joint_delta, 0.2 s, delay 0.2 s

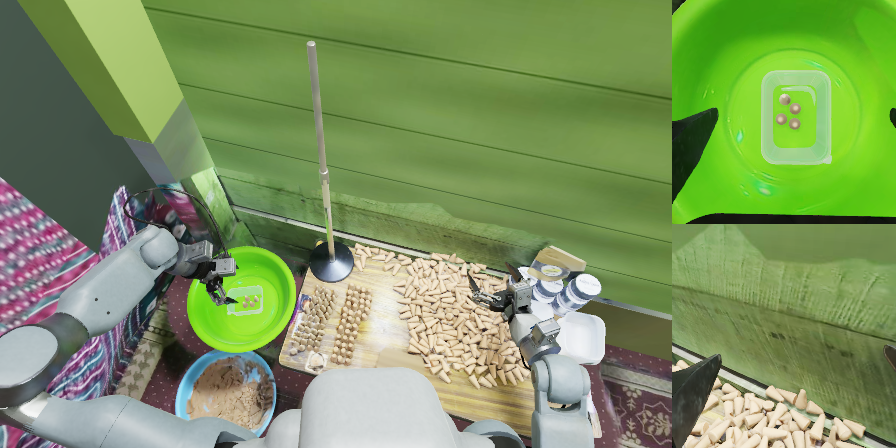R joints -100 61 72 135 40 -32 -23, 422 -341 242, 94 23 -25, 24 -97 3, 101. L joints 106 30 -48 -93 -53 3 55, 442 312 116, 5 -42 -91, -100 -9 -1, 101. Camera 25 29 1176, 50 0 -87, -2 -100 -2

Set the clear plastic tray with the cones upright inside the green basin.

done
